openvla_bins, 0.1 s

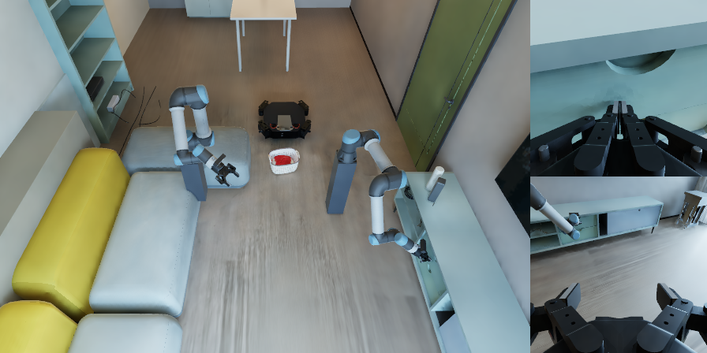R -187 26 2054, 76 65 5, -48 61 -63, 85. L 1107 559 2296, 79 54 28, -26 72 -64, 1. Camera 2311, 0 -67 -74

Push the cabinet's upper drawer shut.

128 128 128 128 128 128 255 127 128 128 128 128 128 123
